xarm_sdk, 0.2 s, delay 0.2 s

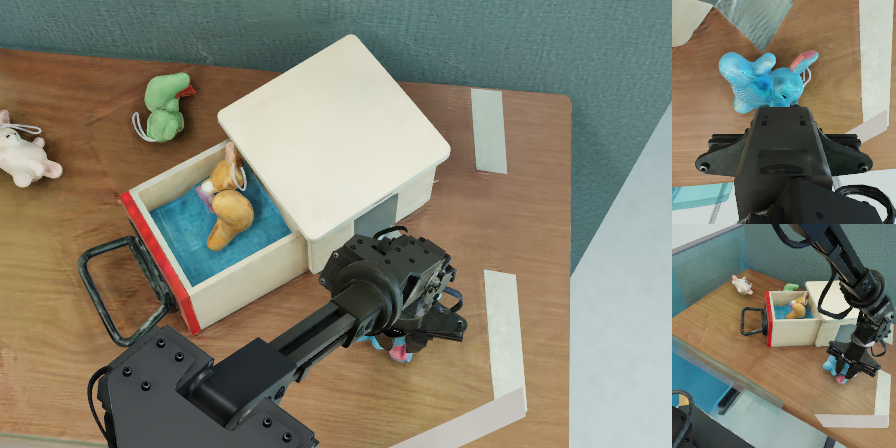R 296 -154 47, 1 -2 -100, -4 -100 2, 14. Camera 17 -140 882, 41 6 -91, 15 -99 0
arm.set_servo_cartesian([295.9, -153.8, 46.8, 179.1, -0.5, -2.4])
arm.set_gripper_position(212)

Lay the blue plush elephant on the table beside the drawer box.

arm.set_servo_cartesian([293.7, -155.1, 42.6, 179.6, 0.5, -2.2])
arm.set_gripper_position(0)
